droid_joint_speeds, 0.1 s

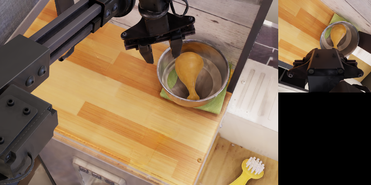R joints -3 10 9 -9 65 -36, 338 -42 126, 8 -13 -99, 57 -81 16, 27. Camera 21 -158 607, 44 21 -88, 43 -90 0

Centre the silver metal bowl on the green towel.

[-0.01, 0.03, 0.00, 0.00, -0.01, 0.00, 0.46]
